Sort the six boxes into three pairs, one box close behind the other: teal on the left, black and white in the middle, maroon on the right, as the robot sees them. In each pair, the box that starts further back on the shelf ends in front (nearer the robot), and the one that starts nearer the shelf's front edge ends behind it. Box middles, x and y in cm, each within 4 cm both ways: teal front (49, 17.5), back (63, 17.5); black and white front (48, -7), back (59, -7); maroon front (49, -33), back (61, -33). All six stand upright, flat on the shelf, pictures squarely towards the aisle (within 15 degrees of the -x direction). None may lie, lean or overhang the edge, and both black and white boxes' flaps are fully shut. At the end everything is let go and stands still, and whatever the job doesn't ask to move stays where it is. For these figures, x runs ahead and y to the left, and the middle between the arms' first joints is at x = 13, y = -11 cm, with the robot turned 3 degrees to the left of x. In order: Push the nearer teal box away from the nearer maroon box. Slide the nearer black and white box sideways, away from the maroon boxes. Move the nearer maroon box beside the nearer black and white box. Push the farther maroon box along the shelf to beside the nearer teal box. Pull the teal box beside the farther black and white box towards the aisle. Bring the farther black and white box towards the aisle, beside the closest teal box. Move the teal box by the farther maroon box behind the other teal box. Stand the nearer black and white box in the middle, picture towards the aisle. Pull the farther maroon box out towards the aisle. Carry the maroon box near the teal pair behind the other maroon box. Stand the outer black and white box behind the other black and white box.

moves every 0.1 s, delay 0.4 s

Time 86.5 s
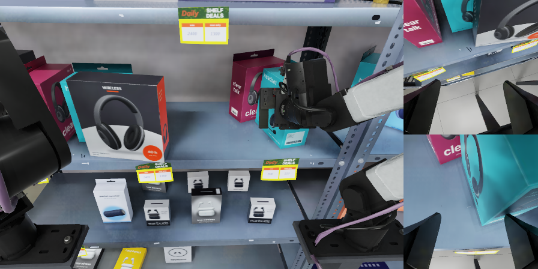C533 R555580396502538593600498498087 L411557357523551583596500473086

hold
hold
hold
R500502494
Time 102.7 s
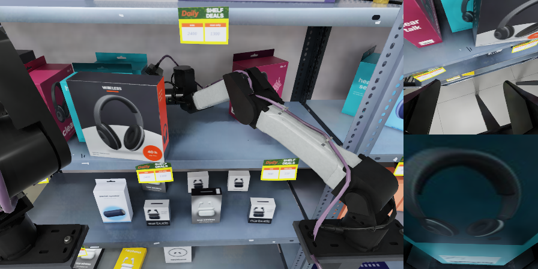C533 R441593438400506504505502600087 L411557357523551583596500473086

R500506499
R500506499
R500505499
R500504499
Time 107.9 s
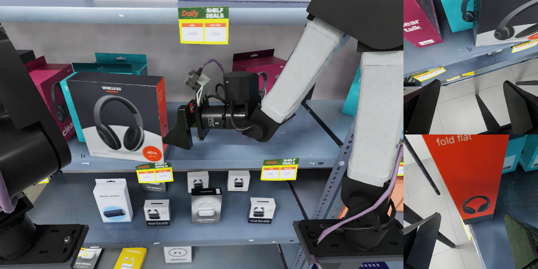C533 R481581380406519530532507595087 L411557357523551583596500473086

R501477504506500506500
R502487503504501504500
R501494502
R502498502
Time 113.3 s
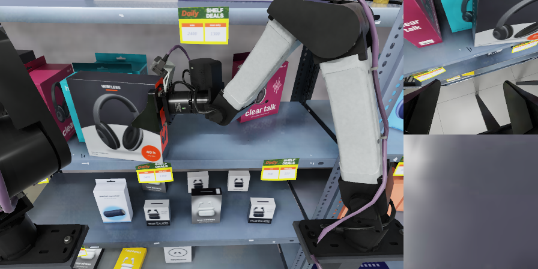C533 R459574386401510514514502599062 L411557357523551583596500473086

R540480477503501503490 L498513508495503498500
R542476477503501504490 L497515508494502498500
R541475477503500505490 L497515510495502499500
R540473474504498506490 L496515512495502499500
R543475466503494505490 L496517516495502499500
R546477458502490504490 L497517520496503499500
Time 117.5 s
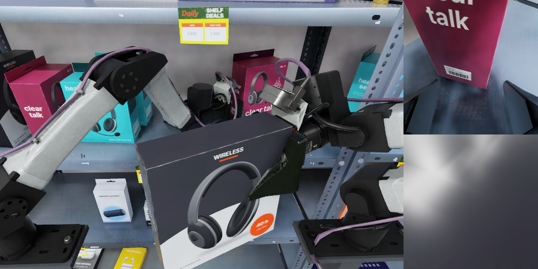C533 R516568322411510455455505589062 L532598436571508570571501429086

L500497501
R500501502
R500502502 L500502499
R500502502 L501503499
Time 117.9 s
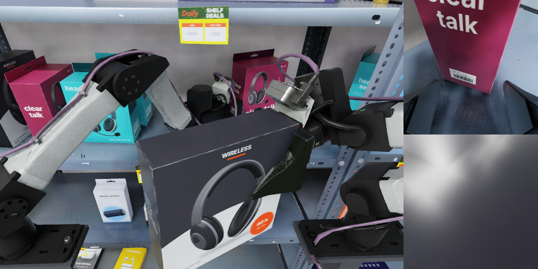C533 R517567320413508451451503587062 L532597438569503573573500431086

R500502501 L500503499
L500503499
L500503499
R500502501 L500503499
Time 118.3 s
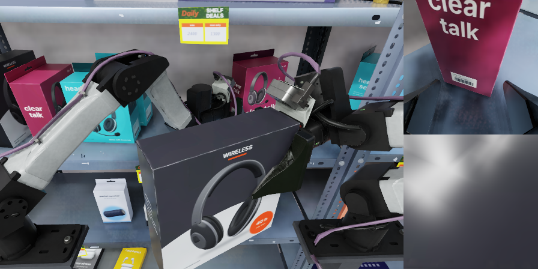C533 R517566320413508451451501587062 L532596438569502573573500431086

R500502501 L500503499
L500502499
L500502499
L498499503499503501500
L496497507499506501500
L497497509499510501500
L497498512499513501500
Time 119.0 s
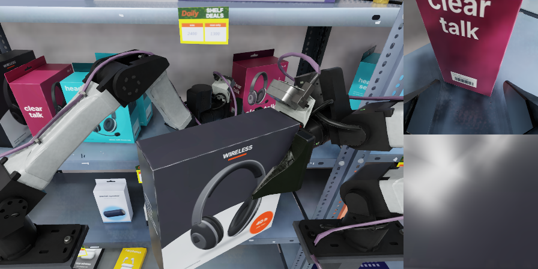C533 R517567320413508451451502587062 L532596438569502573573500431086

L499501511498515502500
L502507506497516503500
L503509503497517503500
L503509503497516503500
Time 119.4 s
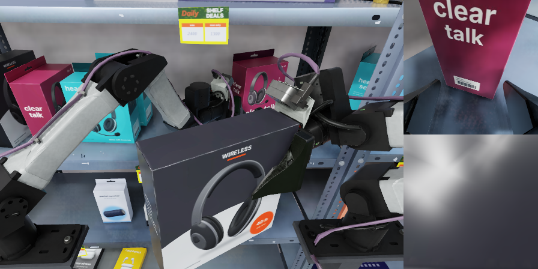C533 R517567320413508451451502587062 L531594441572500569569500428086

L502509503497515503500
L502509504497513503500
L503509504497511503500
L504509506496509503500
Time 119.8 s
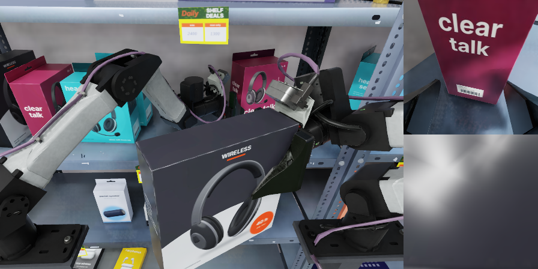C533 R517567320413508451451502587062 L532593444582500558558501418086

L507509506496505503500
L510509506496501503500
L513509507496500503500
L516509507496499503500
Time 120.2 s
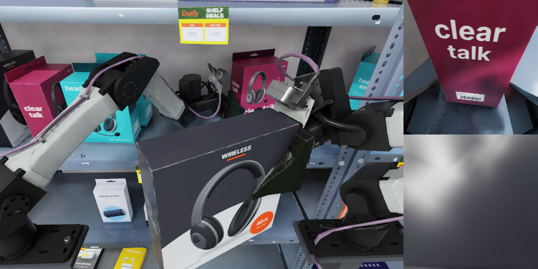C533 R517567320413508451451502587062 L534593446588499548548501412086

L515509506496499503500
L514509504496499503500
L508510502496499503500
L504511500496499503500
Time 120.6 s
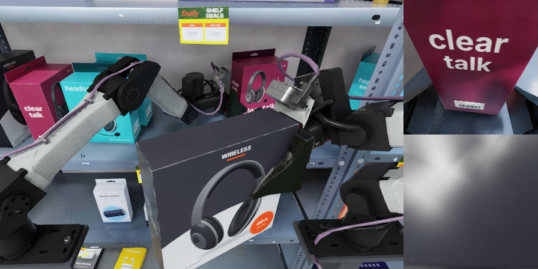C533 R517567320413508451451502587062 L537593449588499547547501412086

L502511499496499503500
L502509499496499503500
L502509499496499503500
L502508499497499502500
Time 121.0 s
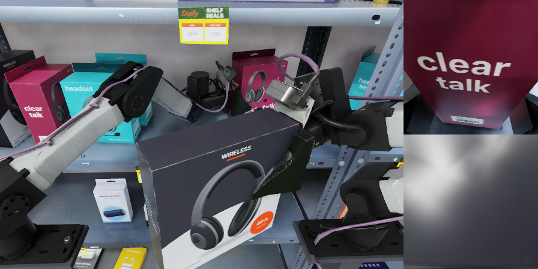C533 R517567320413508451451502587062 L540593450588500547547501412086

L502507499498499502500
L501504499
L501502499
hold
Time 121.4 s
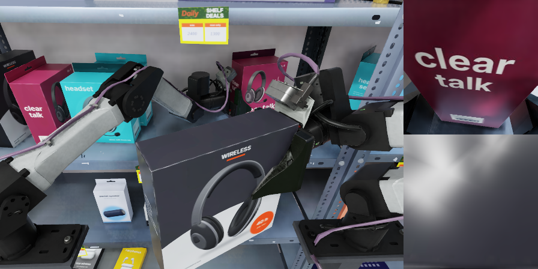C533 R517567320413508451451502587062 L540595450588502547547500412086

hold
hold
L500498500
L500498500
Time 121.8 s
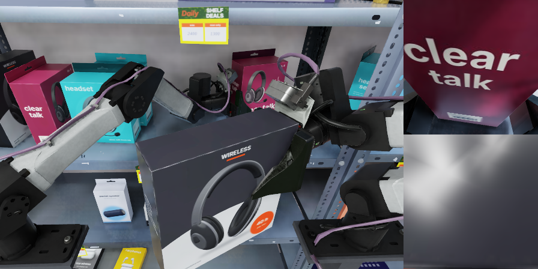C533 R517567320413508451451502587062 L540596450588504548548499412086

hold
L500498500
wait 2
L502498501
L504498501
L504499502
L505502501
L503506500498500501460
L501509500497500501460
L500509500497500501460
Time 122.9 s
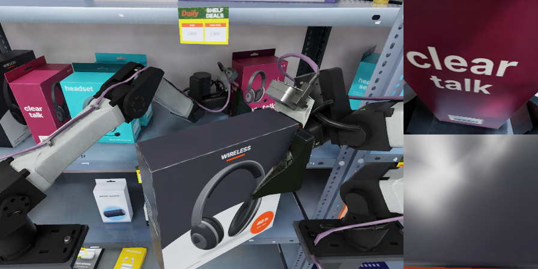C533 R517567320413508451451502587062 L541594450588502548548500412086

L500509499498500501460
L500509499498500501460
L500509499498500501460
L500509496498501501490
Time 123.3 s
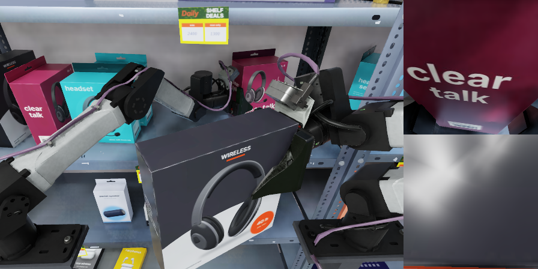C533 R517567320413508451451502587062 L542594450588501548548500412077

L500508492498503501490
L499508481497507502490
L499508470497511502490
L499509457497515502490
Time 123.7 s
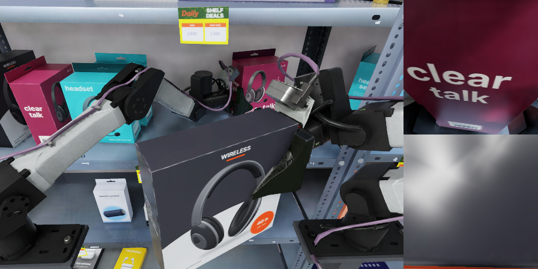C533 R517567320413508451451502587062 L542594451588501548548500412077

L501509446496520503490
L504508439496524503490
L507508434496527504490
L510507430496529503490
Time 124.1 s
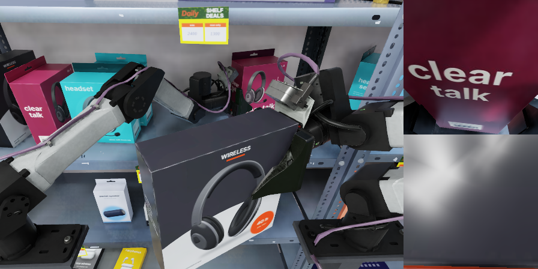C533 R517567320413508451451502587062 L541594448589500547547501411077

L512506427497530503490
L514506424497531503490
L515506421497532503490
L515506420497532504490
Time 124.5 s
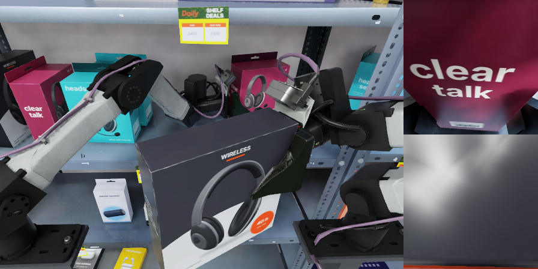C533 R517567320413508451451502587062 L540594437594500534534501406075

L514507420497532504490
L512507426496529504490
L510506433496527504490
L506506444496522504490
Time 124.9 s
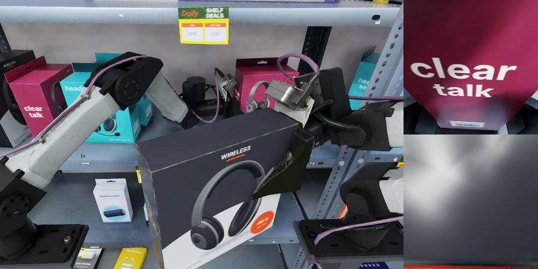C533 R517567320413508451451502587062 L542594424599500517517501401075

L503505452496519504490
L501505460496515504490
L500505464496513504490
L500505467496512504514
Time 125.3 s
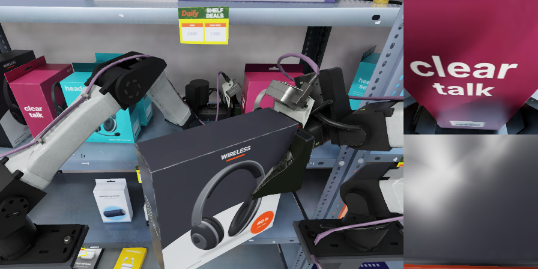C533 R517567320413508451451502587062 L545594413600500501501502400074

L500505468496512504513
L500505469496512504512
L500501474496510503500
L500496482498507501500
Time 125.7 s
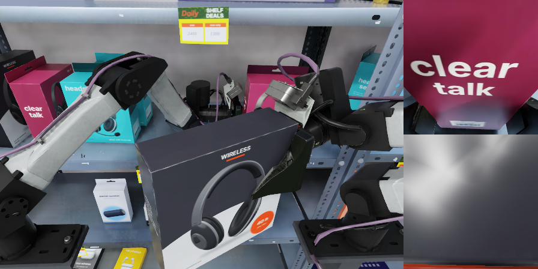C533 R517567320413508451451502587062 L546594410600500497497502400075

L500490491499504500500
L499487497
L500487500
L500488502
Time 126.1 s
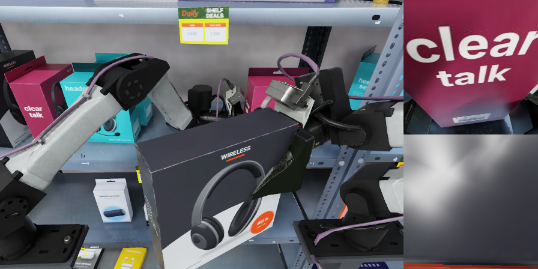C533 R517567320413508451451502587062 L546599403599503489489498401086

L501488504502499498500
L501489505502499497500
L501489505502499497500
L501490505503499497500
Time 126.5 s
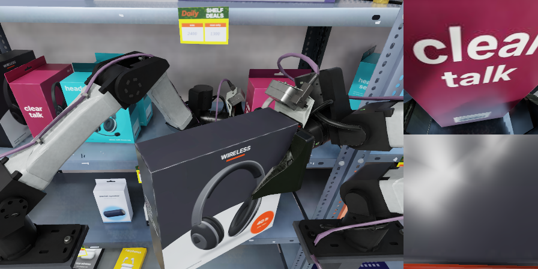C533 R517567320413508451451502587062 L545599401599505486486496401087

L501490505503499497500
L501491506504499497500
L501491505504499497500
L501492505504499497500
